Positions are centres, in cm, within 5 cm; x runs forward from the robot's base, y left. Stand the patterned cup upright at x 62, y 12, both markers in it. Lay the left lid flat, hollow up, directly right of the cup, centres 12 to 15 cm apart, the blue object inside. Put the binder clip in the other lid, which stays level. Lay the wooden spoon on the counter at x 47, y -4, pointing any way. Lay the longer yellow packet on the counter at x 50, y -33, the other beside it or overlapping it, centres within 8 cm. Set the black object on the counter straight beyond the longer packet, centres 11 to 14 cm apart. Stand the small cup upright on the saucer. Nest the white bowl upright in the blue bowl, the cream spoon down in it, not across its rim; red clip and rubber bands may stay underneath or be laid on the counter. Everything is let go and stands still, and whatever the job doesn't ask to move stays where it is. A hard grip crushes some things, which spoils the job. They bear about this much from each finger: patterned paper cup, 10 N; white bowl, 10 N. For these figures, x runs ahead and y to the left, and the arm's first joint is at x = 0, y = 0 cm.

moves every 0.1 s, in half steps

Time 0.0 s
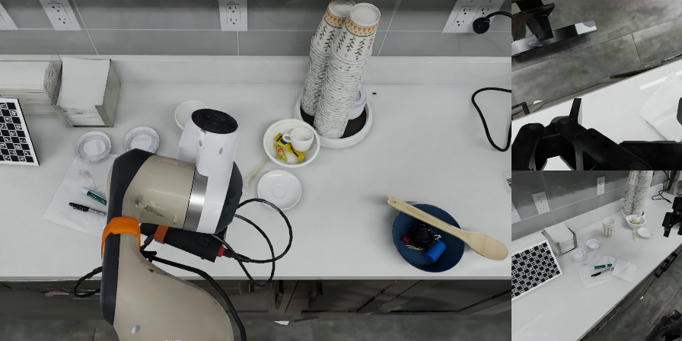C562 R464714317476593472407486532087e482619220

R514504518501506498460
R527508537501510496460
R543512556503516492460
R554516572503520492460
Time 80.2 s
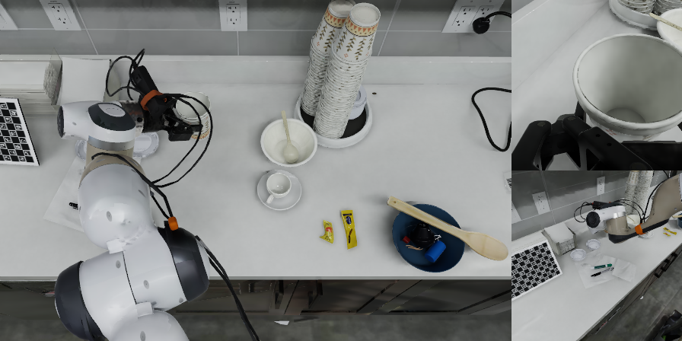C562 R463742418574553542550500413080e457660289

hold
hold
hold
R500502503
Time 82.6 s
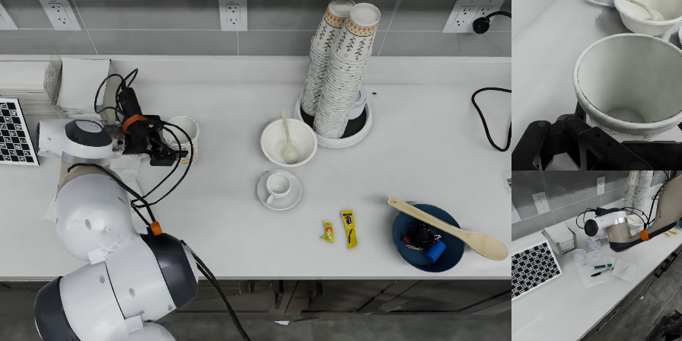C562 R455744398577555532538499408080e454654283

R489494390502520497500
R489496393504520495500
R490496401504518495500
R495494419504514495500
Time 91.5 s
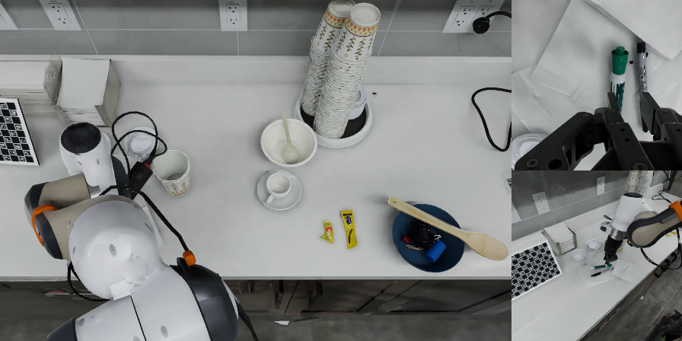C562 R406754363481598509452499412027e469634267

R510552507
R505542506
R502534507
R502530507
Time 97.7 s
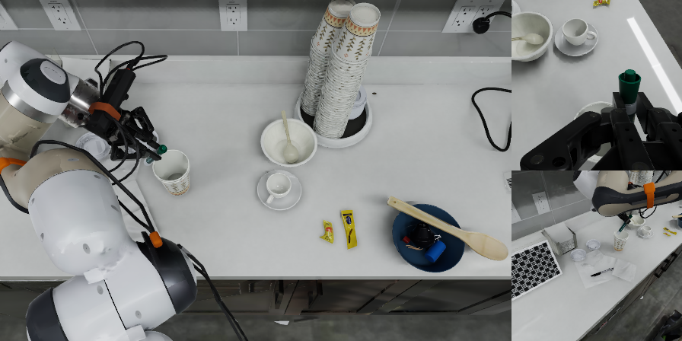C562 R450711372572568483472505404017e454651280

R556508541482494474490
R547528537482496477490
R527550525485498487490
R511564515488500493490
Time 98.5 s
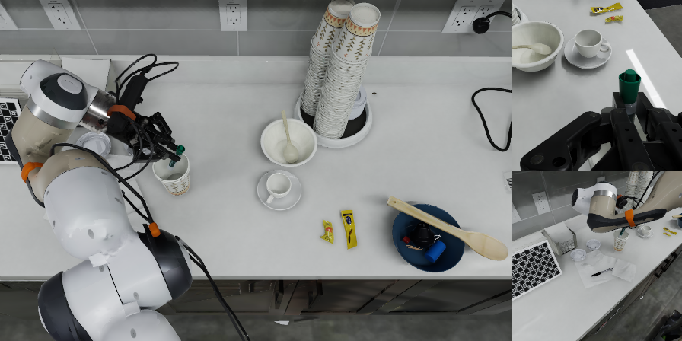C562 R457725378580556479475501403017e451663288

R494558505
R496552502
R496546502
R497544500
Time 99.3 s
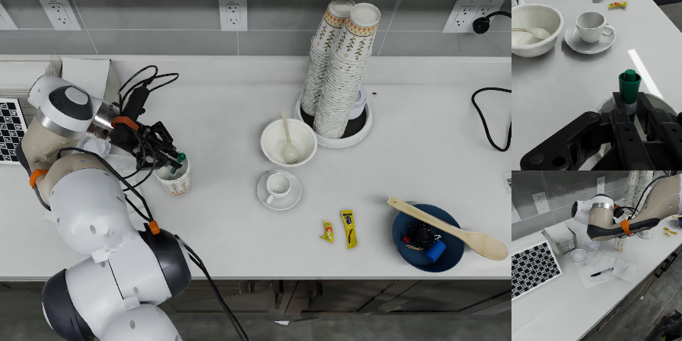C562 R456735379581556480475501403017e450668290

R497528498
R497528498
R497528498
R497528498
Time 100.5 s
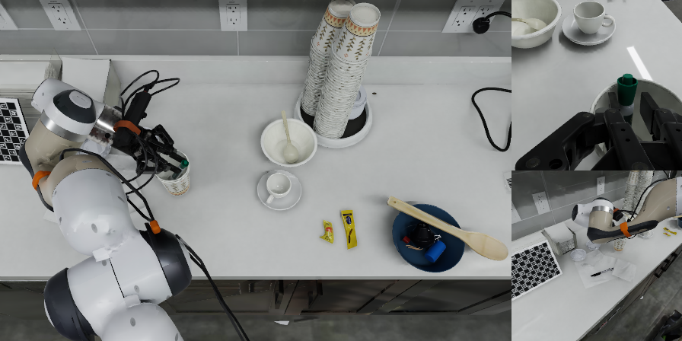C562 R456740379580557479475500403025e450669290

R501504498
hold
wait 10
R488478503505504511500
R475456504506508522500
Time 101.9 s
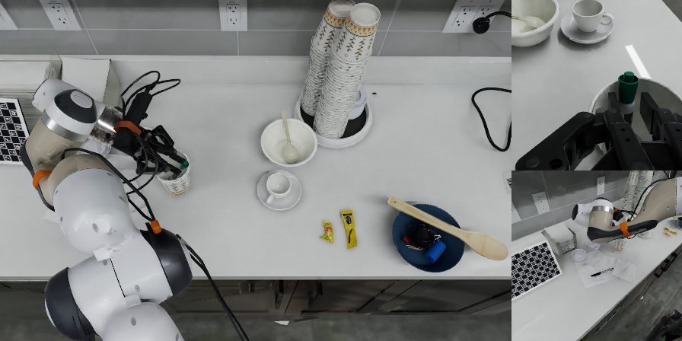C562 R455740379578558479474500403025e450669290

R456442500510510534500
R445432494514510542500
R435444484514508545500
R428462472514504545500
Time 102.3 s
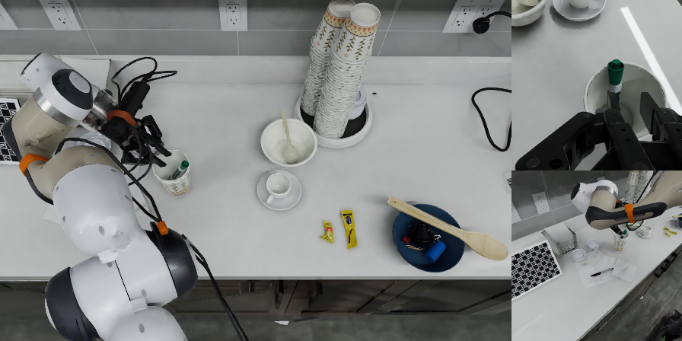C562 R446732379564574480470500405025e453663288

R430482461512502541500
R432494450512502538500
R434500444511500535500
R437500441513500537500
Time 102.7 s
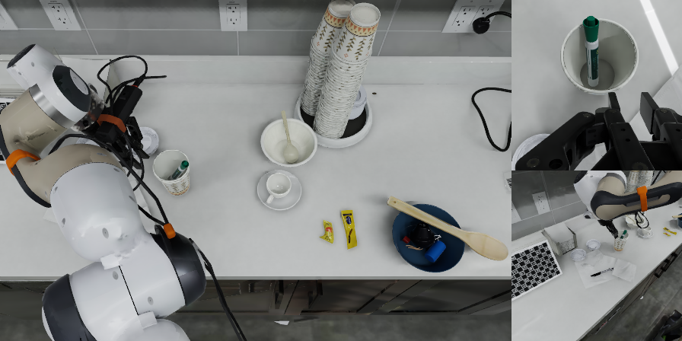C562 R433731376546588485469500405025e458652283

R439502441513500537500
R443504439514502538500
R445510440513502539500
R448516439515502541500
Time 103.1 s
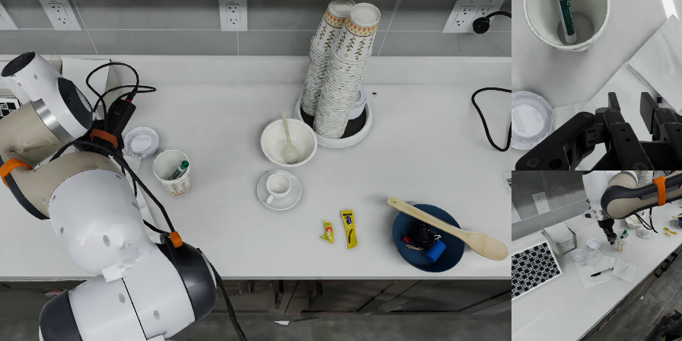C562 R420733371526596491468500405025e462643276

R451526442515500541500
R455534442515500541500
R463542446514500538500
R472544450512498534500
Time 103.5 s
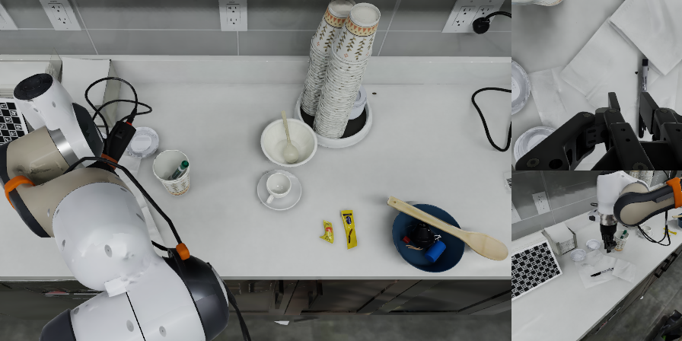C562 R410738366504600498466499406025e467636270

R486536458511496525500
R493530465509496522500
R496524472507496518500
R496520475507494515500
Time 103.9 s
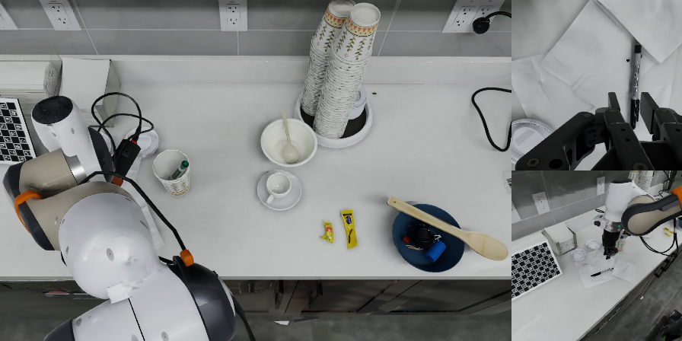C562 R406744363492600502466499406025e469634267

R498516479508494513500
R500512480506494512500
R501510481506494509500
R502508484506494509500
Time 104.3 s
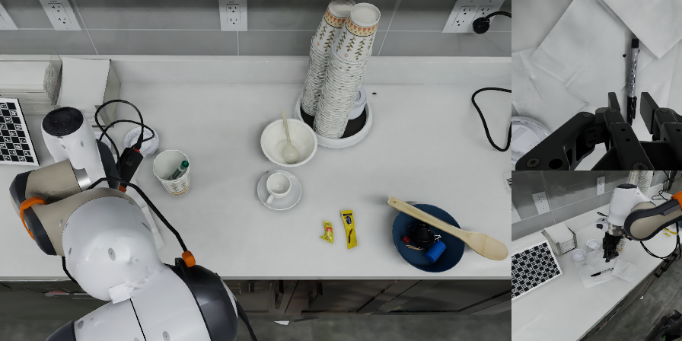C562 R404747361486599504466499406025e469633266

R502508484506494509500
R503506485504494508500
R507502488504494505500
R508498489503494502500
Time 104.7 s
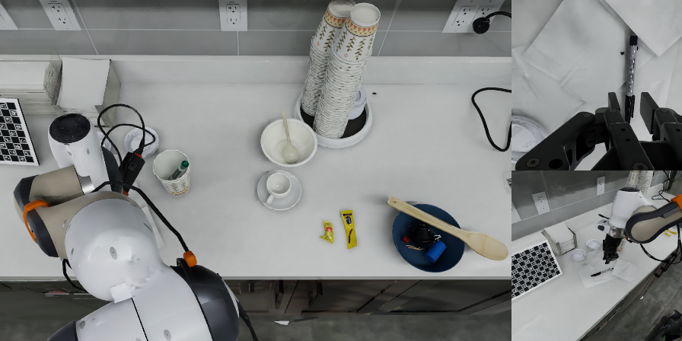C562 R403749361482598505465499406025e470633266

R510494490504494501500
R508494489503494500500
R510492490503494500500
R510494490503494500500
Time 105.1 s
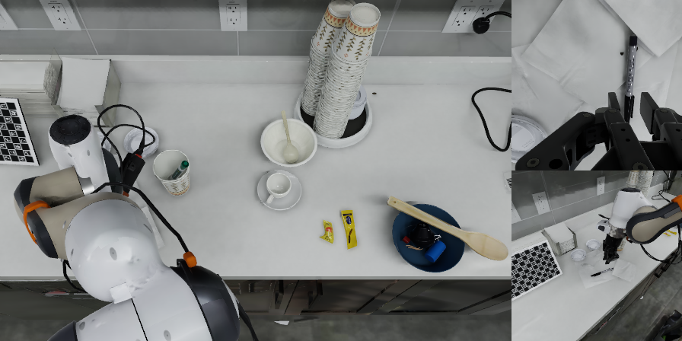C562 R403749360482598505466499406025e470633266

R509494492
R508496493
R504498495
hold
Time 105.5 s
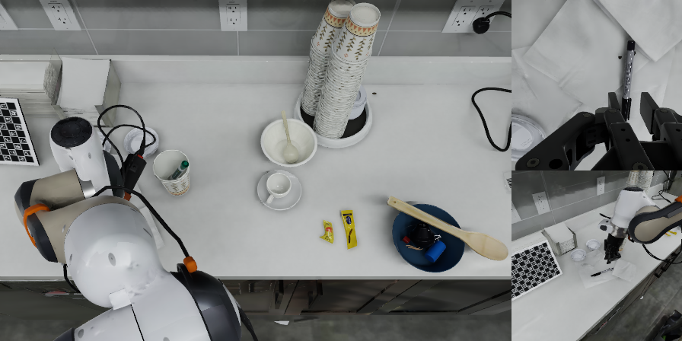C562 R404748359482598506468500405025e470632264

hold
R498502503
R498502503
R498500503
R498500503
R498502503
R498500503
R498500503
R498500503
R498500503
R498500503
R498500503
R498502503
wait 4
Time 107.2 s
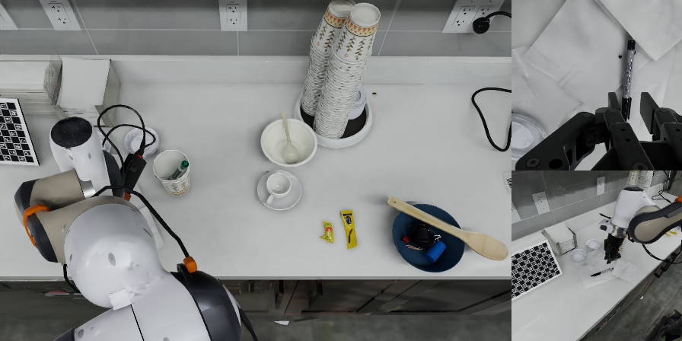C562 R404748359482598506468500405025e470632264

hold
hold
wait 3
R502518491500496500500
R505536484500494500500
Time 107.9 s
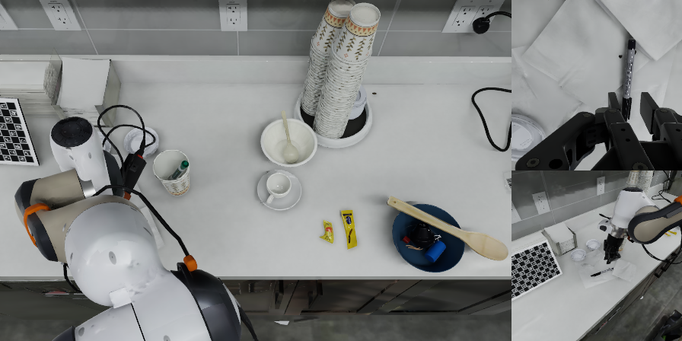C562 R404749359482598506468500405025e470632265

R505556479500490500500
R507564478500490500500
R507554480500492500500
R507546488503494500500
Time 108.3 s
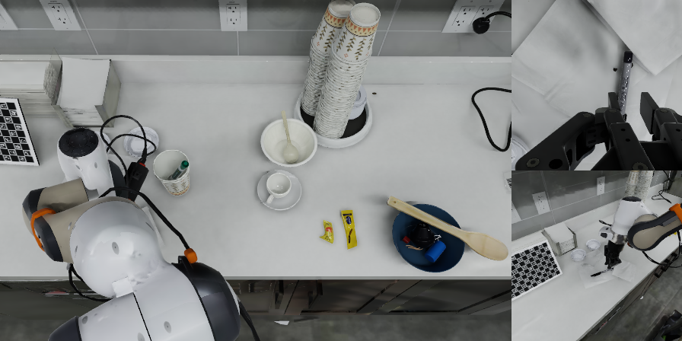C562 R404757357481598504472498404025e470634268

R508536493
R509530494
R509528494
R510526497
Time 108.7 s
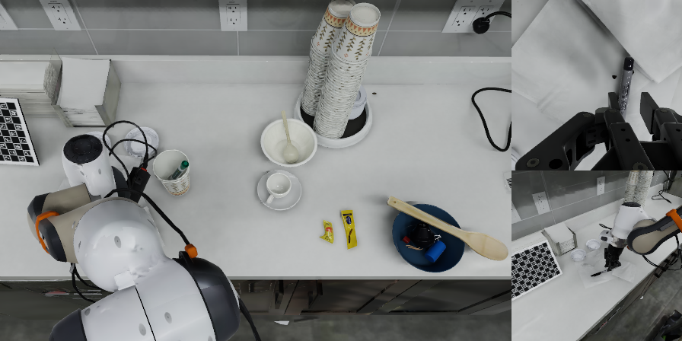C562 R404762356480598504472498404025e470636270

R511522498
R511520498502496497500
R513520499504496495500
R513518499505496496500
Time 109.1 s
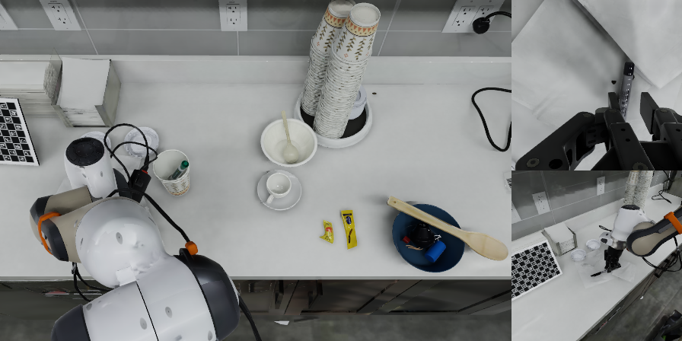C562 R403764356480598503472498404025e470636271

R512518501505498496500
R512514501505498496500
R513510499504498495500
R513506499504498495500
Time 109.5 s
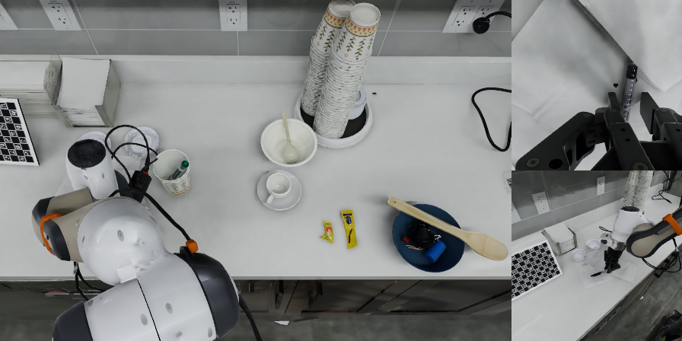C562 R403765356480598503472498404025e470637272

R513504499504498495500
R513504499504498495500
R513504499504498495500
R511504498
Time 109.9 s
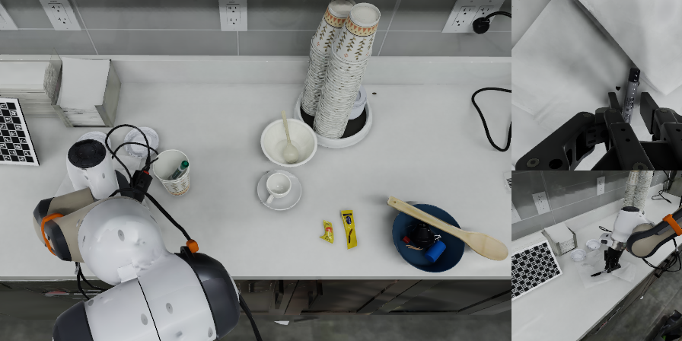C562 R404766356481598504473499404025e470637272

R507502498
R502500497
R502498494
R502498494
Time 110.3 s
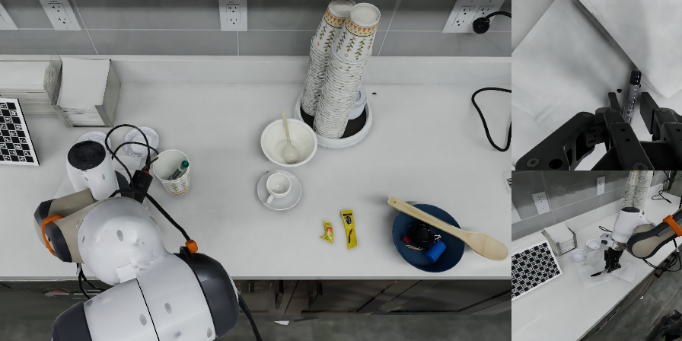C562 R405766357482598505474500404025e469637272

R502498494
R502498494
R501498496
R502498497
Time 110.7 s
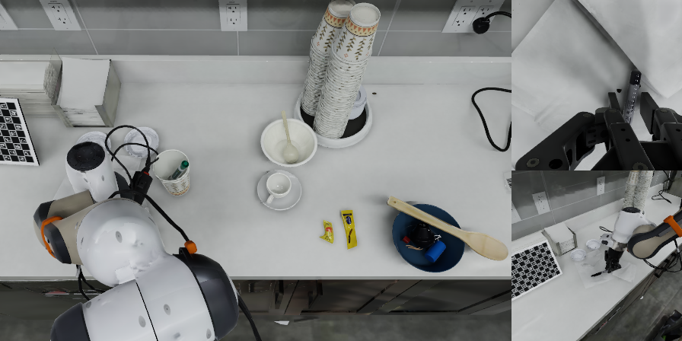C562 R405766356482598505473500404025e469637271

hold
hold
hold
hold
R500500503500500500474
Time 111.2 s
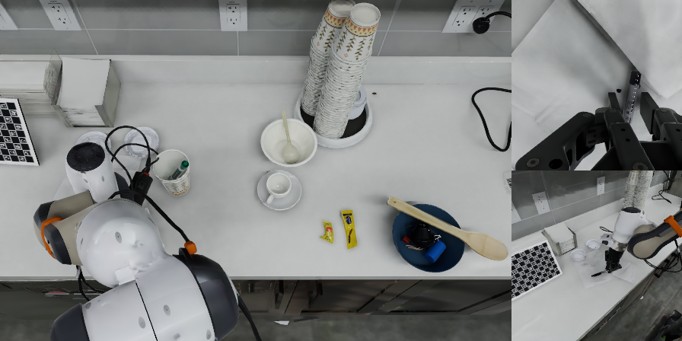C562 R405766356482598505473500404024e469637271

R500500503500500500474
R499500502500500500476
R499500502500498500487
R499500502500498500491
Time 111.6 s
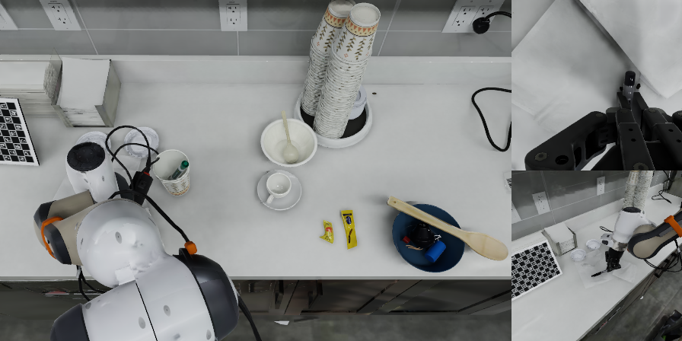C562 R405766356482598505473500404009e469636271

R499500502500498500491
R497500500500500500491
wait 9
R502470501
R503442502
R522398501495500489491
R540366497491500478491
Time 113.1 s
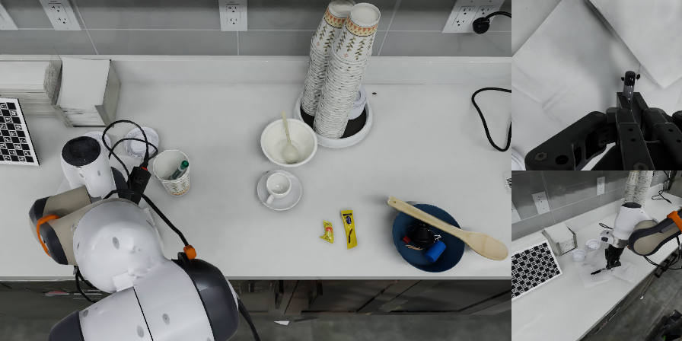C562 R406759357484599505473500404009e470634268

R558346498488500466491
R573342499488500459491
R580348502485500452491
R579358504485500449491
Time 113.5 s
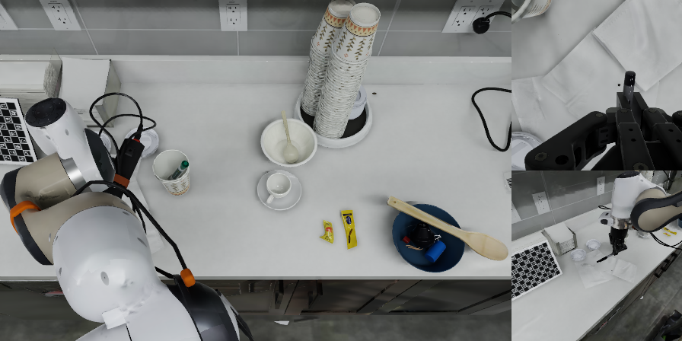C562 R416736357506600499474501404009e470630260

R577376507485500449491
R573392512484500451491
R571416512485500457491
R568436515484502461491
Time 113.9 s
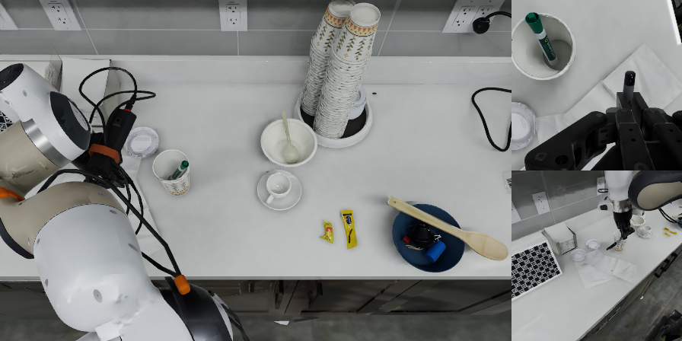C562 R429717357531595494474503403009e468630260

R569458518484502461491
R572470520482502460491
R570476526482500457491
R569478531482500457491
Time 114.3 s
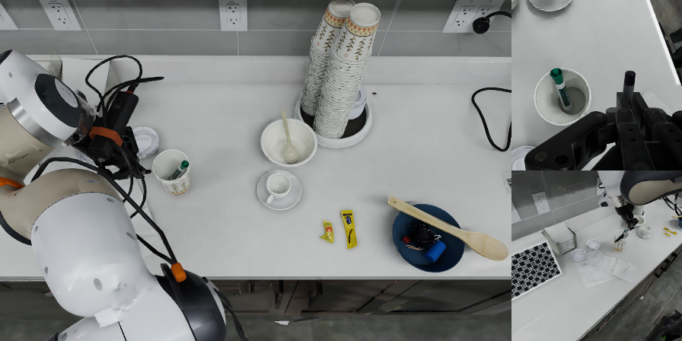C562 R442711359551585489473503404009e466633265

R565482540481500459491
R563484546480500460491
R559486558480498460491
R554488565478498462491
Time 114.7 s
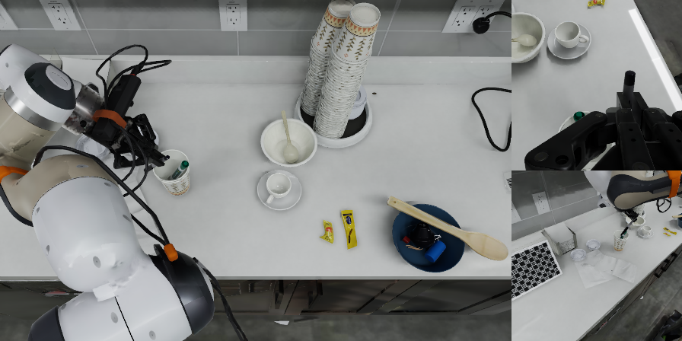C562 R453706365569571485474505404009e461641273

R543508564479498465491
R532528558481500469491
R515556541483500480491
R504574525485500489491
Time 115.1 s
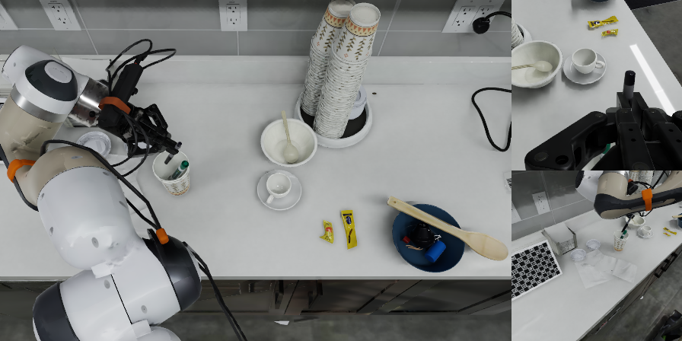C562 R458710373579558482474504403009e456651282

R496582512487500498491
R494582505490500500491
R492582504493500502491
R489584505
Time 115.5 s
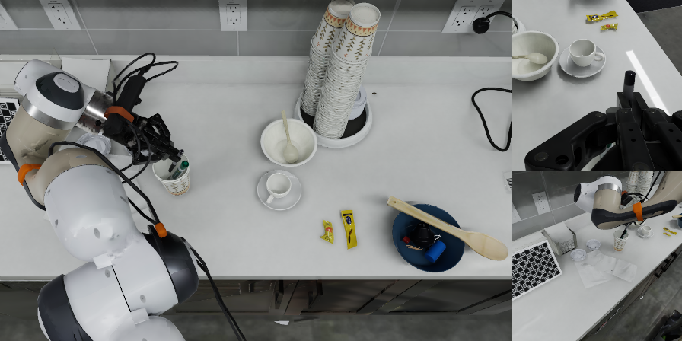C562 R458720374580556480474502403009e454657285

R490568503
R493566500
R492560497
R492558497496500505491
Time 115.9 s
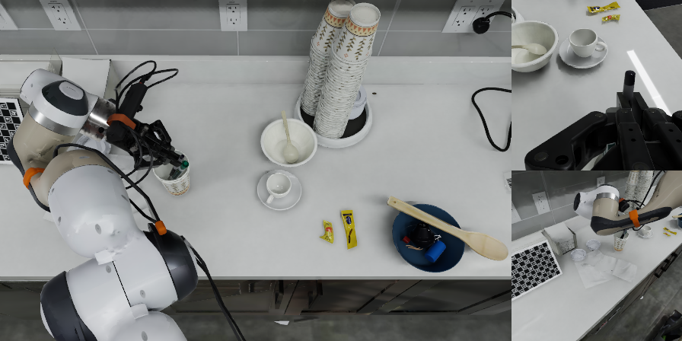C562 R457727374581556480474502403009e453660287

R494554495496500505491
R494550495496500505491
R495546494495500506491
R495544494495500506491
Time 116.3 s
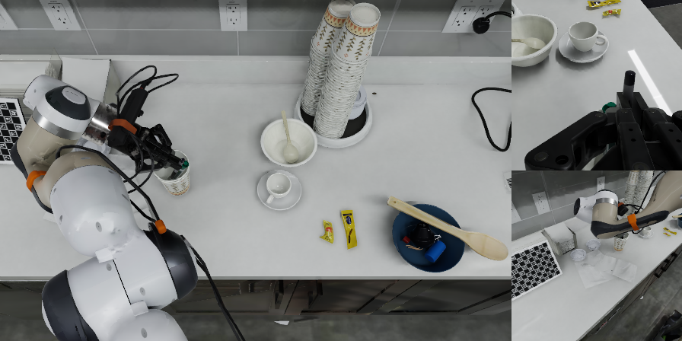C562 R457731375581555480475503403009e453661288

R495538494495500506491
R496536495495500506491
R498536493495500506491
R496536492495500506491
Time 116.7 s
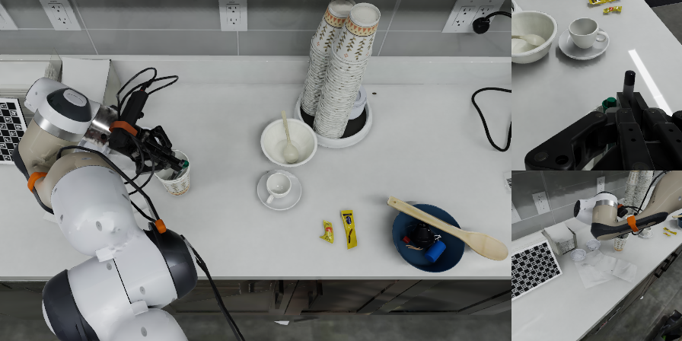C562 R457733375581555480475503403009e453662288

R496538492495502506491
R498534493495502506491
R498532493495502506491
R498528493495502506491
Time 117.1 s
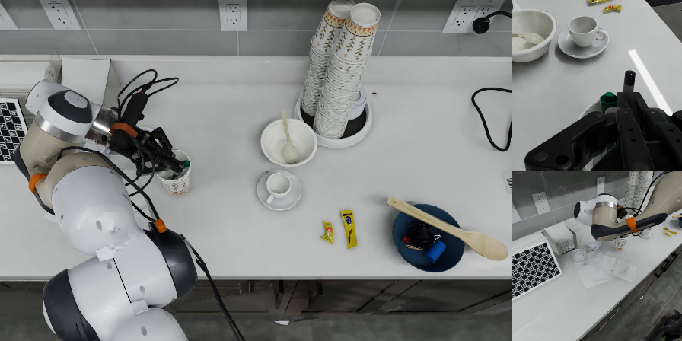C562 R457734375581555480475503403009e453662288

R496526495495500506491
R496524495495500506517
R496524495495500506517
R498522493495500506517
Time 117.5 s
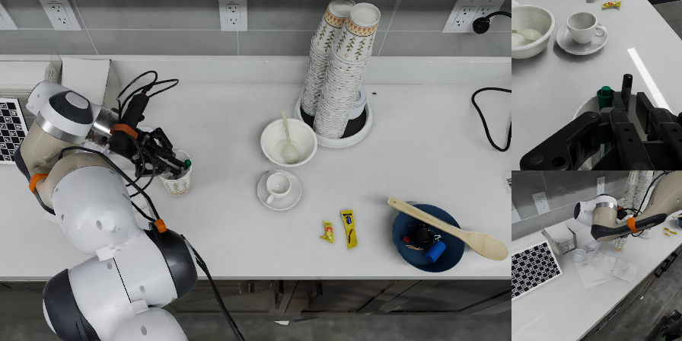C562 R456736374580556480475502403022e453662288

R501516496496500505508
R502508497
hold
hold
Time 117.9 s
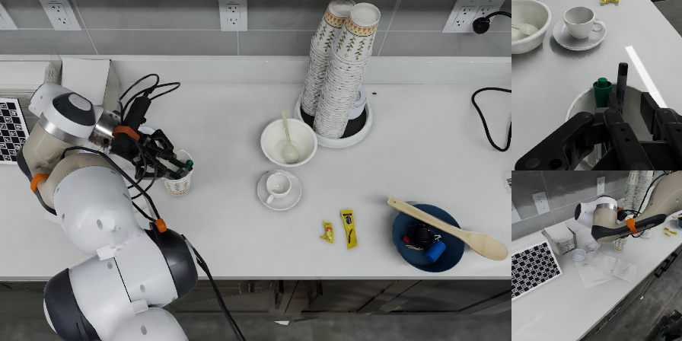C562 R456737374579557479474501403026e453662288

hold
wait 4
R498496499
hold
hold
